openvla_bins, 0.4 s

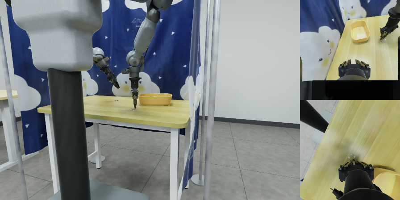R -96 45 1134, 0 98 18, -16 -17 97, 10. L -249 -101 1370, 53 82 22, -16 35 -92, 26. Camera 265, -1 -98 -18

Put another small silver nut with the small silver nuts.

128 129 128 128 128 128 0 128 128 128 128 128 128 76
